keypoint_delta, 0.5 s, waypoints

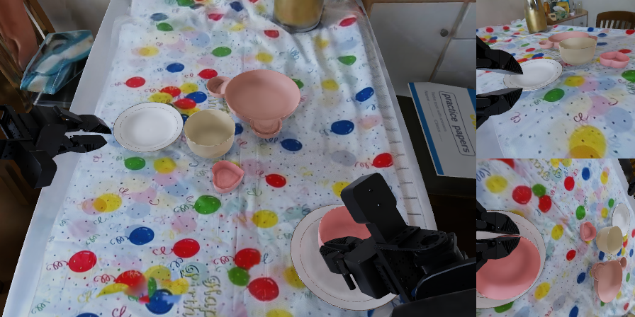R 149 614 317, -35 78 52, 79 -5 61, 3. L -273 636 589, 62 59 51, -49 81 -33, 22. Camera 699, 0 77 64, 100 0 0

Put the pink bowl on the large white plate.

R502510498504500503496500497 L500500499497504500501497504
